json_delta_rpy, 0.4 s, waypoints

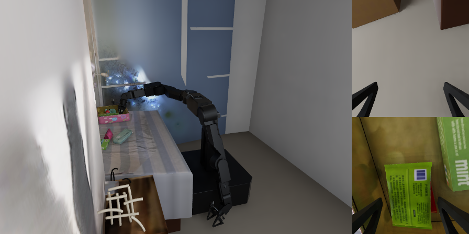R 699 -467 61, 30 15 -94, -14 -97 -19, 81. L 156 455 -492, 79 20 -58, 0 -95 -32, 99. Base. Camera 719 1546 796, -25 -90 -37, -96 27 0

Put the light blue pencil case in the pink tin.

{"right": {"position": {"x": -1.2, "y": 2.1, "z": 28.1}, "rotation": {"roll": -0.5, "pitch": -0.1, "yaw": 0.5}, "grip": 0.82}, "left": {"position": {"x": -0.3, "y": 0.1, "z": 0.0}}}
